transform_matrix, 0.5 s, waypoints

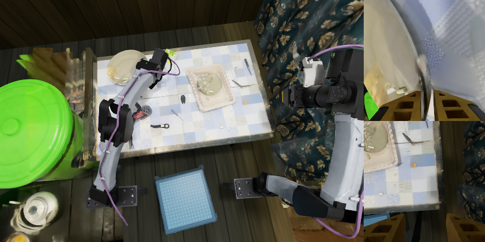R 276 -357 313, 46 0 -89, 0 -100 0, 34. L 536 172 48, 44 44 -78, -52 -59 -62, 7. Camera 32 5 876, 31 -1 -95, -6 -100 -1
right matrix: 0.890 0.004 0.455 0.276 0.006 -1.000 -0.002 -0.357 0.455 0.005 -0.890 0.313; gripper: 0.034
left matrix: 0.732 -0.517 0.443 0.536 -0.680 -0.588 0.438 0.172 0.034 -0.622 -0.782 0.048; gripper: 0.007

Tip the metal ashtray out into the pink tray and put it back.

right matrix: 0.892 0.011 0.452 0.276 0.012 -1.000 0.000 -0.357 0.452 0.005 -0.892 0.312; gripper: 0.035
left matrix: 0.762 -0.479 0.436 0.535 -0.648 -0.565 0.511 0.187 0.002 -0.672 -0.741 0.036; gripper: 0.000
